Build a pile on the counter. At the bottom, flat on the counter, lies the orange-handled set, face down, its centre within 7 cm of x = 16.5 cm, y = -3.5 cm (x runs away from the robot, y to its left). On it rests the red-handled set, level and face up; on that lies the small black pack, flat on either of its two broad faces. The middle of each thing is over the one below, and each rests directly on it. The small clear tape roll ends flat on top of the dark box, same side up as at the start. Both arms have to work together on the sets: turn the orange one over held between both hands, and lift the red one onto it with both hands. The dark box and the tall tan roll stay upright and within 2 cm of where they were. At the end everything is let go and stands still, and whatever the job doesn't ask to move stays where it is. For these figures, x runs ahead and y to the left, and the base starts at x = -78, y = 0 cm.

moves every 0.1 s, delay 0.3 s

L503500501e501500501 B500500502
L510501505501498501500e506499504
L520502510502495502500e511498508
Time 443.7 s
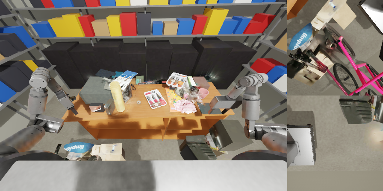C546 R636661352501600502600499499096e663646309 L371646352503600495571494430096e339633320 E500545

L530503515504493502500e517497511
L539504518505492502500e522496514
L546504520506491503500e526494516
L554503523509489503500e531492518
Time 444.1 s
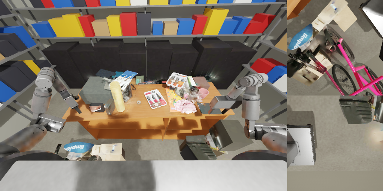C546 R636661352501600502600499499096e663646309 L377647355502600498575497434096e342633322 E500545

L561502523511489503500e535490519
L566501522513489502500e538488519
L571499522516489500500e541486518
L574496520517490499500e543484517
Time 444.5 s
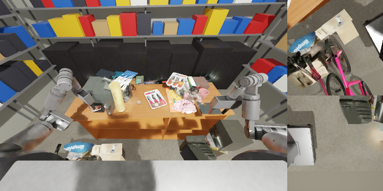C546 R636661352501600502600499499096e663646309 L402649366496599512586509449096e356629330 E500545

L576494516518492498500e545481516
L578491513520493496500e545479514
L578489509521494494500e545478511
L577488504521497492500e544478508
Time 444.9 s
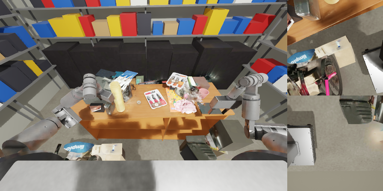C546 R636661352501600502600499499096e663646308 L434648375494593536593518467096e374623337 E500545

L575487500520499491500e543478506
L570487496518501491500e541478504
L565487492517502490500e537479501
L559488489515503490500e534480500
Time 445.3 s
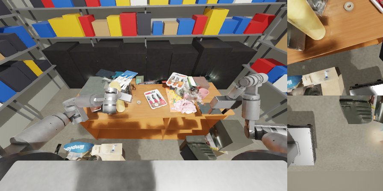C546 R636661352501600502600499499096e663646308 L463644378500580560596516479096e391615341 E500545

L552490487513505491500e529482498
L543492487511505492500e524485498
L533494489508504494500e520488497
L524495491506503496500e515491498
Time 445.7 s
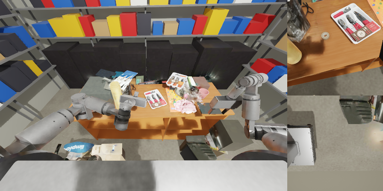C546 R636661352501600502600499499096e663646308 L493638373516560579597504477096e407606342 E500545

L514497494504502498500e509495499
L505499498e503498500
hold
hold
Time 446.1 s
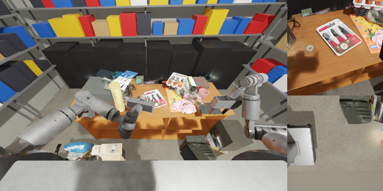C546 R636661352501600502600499499096e663646308 L503637370523552583596500473096e414602341 E500545

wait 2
R500500501e500500500
R500501505501500500500e501500499
R500503510503500500500e502500499
R501504515505500499500e504500497
R502506520506500499500e505499497
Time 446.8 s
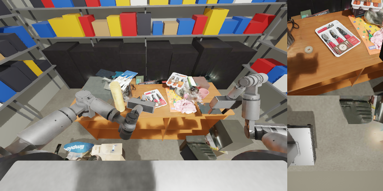C546 R636661353501600503600499499096e663646308 L504636370523551583596500473096e414601341 E500545

R503507523507500499500e506499496
R503507527508500499500e507499496
R504508531509500498500e507499496
R505508534510499498500e508499495
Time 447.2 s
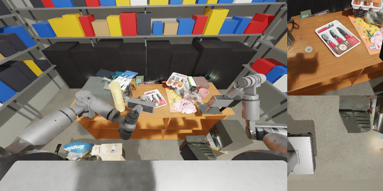C546 R636663360502599511600498498096e664646307 L504636370523551583596500473096e414601341 E500545

R506508536511499498500e509499494
R507507538512499497500e510499494
R507506539513498497500e510498494
R508505541514498496500e511498493
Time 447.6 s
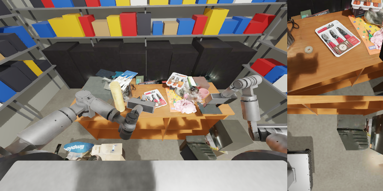C546 R638667377504596528600496498096e668646305 L504636370523551583596500473096e414601341 E500545

R510505541514498496500e511497493
R510503541514497496500e512497493
R509501539514496495500e512497493
R509500538515495495500e512497492
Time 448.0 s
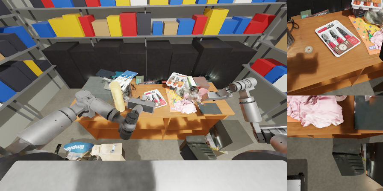C546 R641668393507588546600492500096e672645302 L504636370523551583596500473096e414601341 E500545

R509499537515495495500e513497491
R508497534515494494500e513496492
R506495531515493494500e513496491
R505495528515493494500e512496491
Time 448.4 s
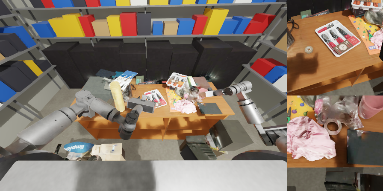C546 R644668413509572568599484504096e678644298 L504636370523551583596500473096e414601341 E500545

R504495525514492494500e512495492
R502494521514492494500e512495492
R500493518514492494500e512495492
R497495513512491494500e511494492
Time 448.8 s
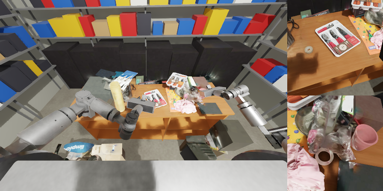C546 R646665426505553584596474511096e683642295 L504636370523551583596500473096e414601341 E500545

R496495509511490494500e511494492
R496495506511490495500e511494492
R495496503511490495500e511494492
R493497500510490495500e510495493
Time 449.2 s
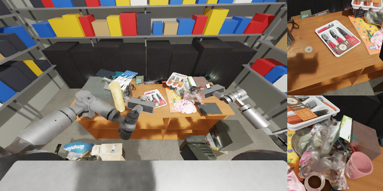C546 R644661433496535594591463518096e688640292 L504636370523551583596500473096e414601341 E500545

R493498497509491495500e509495493
R493499495508491496500e508495494
R493500493507491496500e508495494
R493500492507492496500e507495495
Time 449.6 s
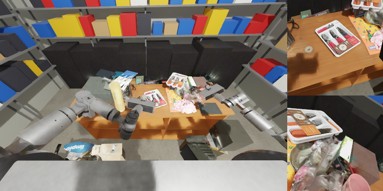C546 R641659433484520597585453524096e692638288 L504636370523551583596500473096e414601341 E500545

R494501492506492497500e506496495
R494501492504493498500e505496496
R496501493503495498500e504497497
R497501494503496498500e503498497
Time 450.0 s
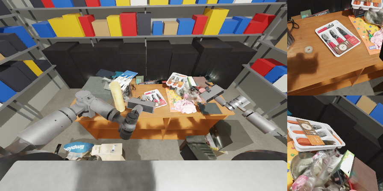C546 R637659430471510595579446530096e695636286 L504636370523551583596500473096e414601341 E500545

R498501495502497499500e502499498
R499501497e501499499
Re500500500
hold
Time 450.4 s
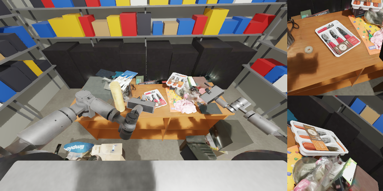C546 R635659427465507593576443532096e697635285 L504636370523551583596500473096e414601341 E500545

hold
hold
hold
R495496500502498499500e499500501
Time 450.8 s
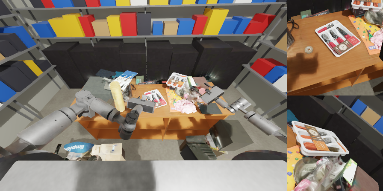C546 R635660427465507593576443533096e697635285 L504636370523551583596500473096e414601341 E500545

R482487498506495498500e497502503
R466476494511490496500e494504505
R449467488516485494500e492505508
R437463480519481493500e489507510
R427463469521477492500e487508512
R422467457522475491500e486508513
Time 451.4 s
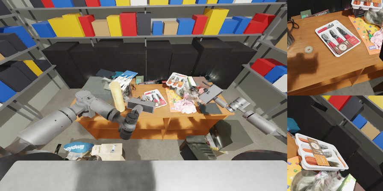C546 R622650424451495587567433533096e695636287 L504636370523551583596500473096e414601341 E500545

R422474446523473489500e485507514
R426484439523472487500e484507514
R434495435521472487500e483507515
R445505436519473487500e484506514
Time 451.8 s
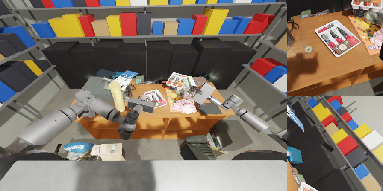C546 R588636405421479557543414528096e689639292 L504636370523551583596500473096e414601341 E500545

R457513440517476486500e485504513
R470517450514480487500e488503511
R479518459512483489500e489502510
R487514472508488492500e491502508
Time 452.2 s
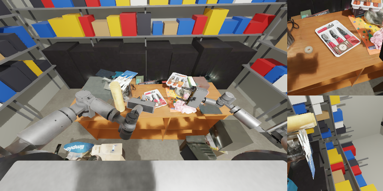C546 R564638377402488514514402512096e683642298 L504636370523551583596500473096e414601341 E500545

R493508484505493495500e495501504
R497503494502497498500e498500502
hold
hold
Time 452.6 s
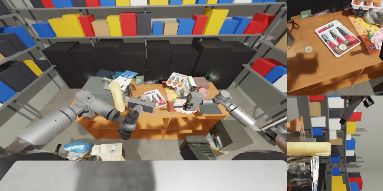C546 R558644364400500494500400500096e679643301 L504636370523551583596500473096e414601341 E500545

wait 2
B504498499
B509495498
B513493498
B517490497
B518489497
B519488497
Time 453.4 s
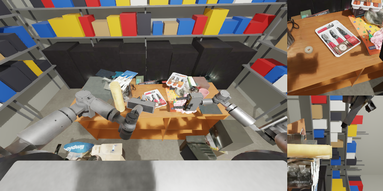C546 R558644364400500494500400500096e679643302 L504636370523551583596500473096e415601342 E500545

B519488497
B519488496
B519488496
B519488496
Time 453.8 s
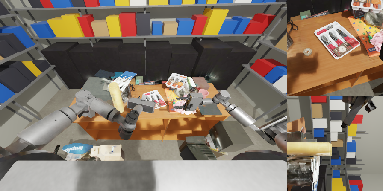C547 R557645362400500494500400500096e678644298 L504638368524551583596500472096e414603340 E500545

B519488496
B519488496
B519488496
B519488496
